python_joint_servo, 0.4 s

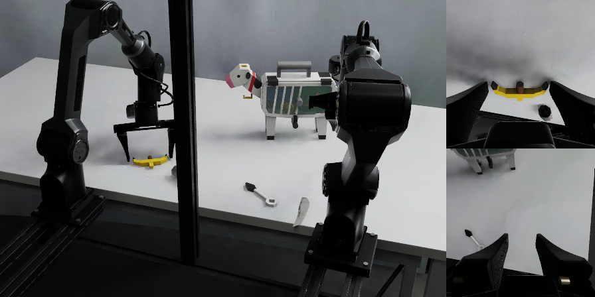R joints 15 47 -34 0 54 0, 187 -270 184, 47 6 -88, 13 -99 0, 44. L joints -8 111 -59 -12 64 -33, 230 202 18, -32 -16 -94, 46 -89 -1, 98. Camera -943 -322 740, 84 24 -49, 27 -96 0
right.servo_j([0.264, 0.822, -0.592, -0.008, 0.941, 0.007])
right.gripper.move(0.044)
left.servo_j([-0.141, 1.943, -1.024, -0.210, 1.112, -0.574])
left.gripper.move(0.098)

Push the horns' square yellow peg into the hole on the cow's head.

right.gripper.move(0.043)
left.servo_j([-0.143, 1.943, -1.024, -0.210, 1.111, -0.574])
left.gripper.move(0.059)
